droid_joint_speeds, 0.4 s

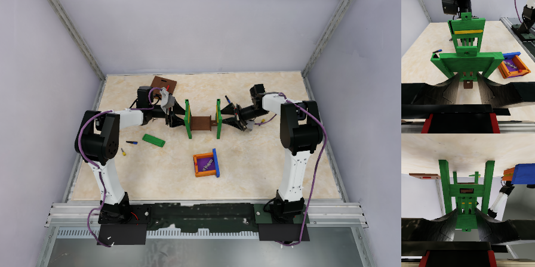R joints 8 122 81 -39 -60 101, 390 -89 105, -4 87 -49, -100 -3 2, 44. L joints -12 116 66 13 76 37, 390 64 108, -1 -99 -13, -100 1 0, 44. Camera -108 -19 862, 48 3 -88, 0 -100 -3

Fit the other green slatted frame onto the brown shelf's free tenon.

[0.05, -0.06, -0.11, 0.23, 0.03, 0.19, 0.64, 0.00, 0.00, 0.00, 0.00, 0.00, 0.00, 0.64]
